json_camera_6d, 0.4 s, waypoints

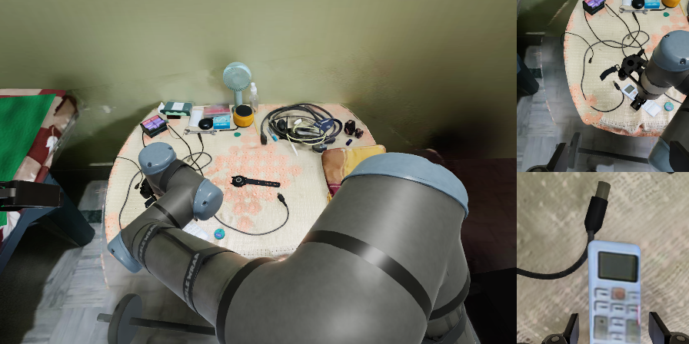R -212 160 824, 0 62 79, 62 -62 49, 65. L -325 42 399, -1 16 99, 100 -5 2, 88. Camera 762, 0 -62 -79
{"right": {"position": [-0.212, 0.160, 0.824], "rotation": [-0.786, -0.486, 0.382, 0.619, -0.616, 0.487], "gripper": 0.065}, "left": {"position": [-0.325, 0.042, 0.399], "rotation": [-0.050, -0.985, 0.163, 0.999, -0.048, 0.016], "gripper": 0.088}}

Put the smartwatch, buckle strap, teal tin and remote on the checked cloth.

{"right": {"position": [-0.212, 0.159, 0.823], "rotation": [-0.785, -0.487, 0.383, 0.619, -0.616, 0.487], "gripper": 0.004}, "left": {"position": [-0.325, 0.042, 0.399], "rotation": [-0.050, -0.985, 0.163, 0.999, -0.048, 0.016], "gripper": 0.088}}
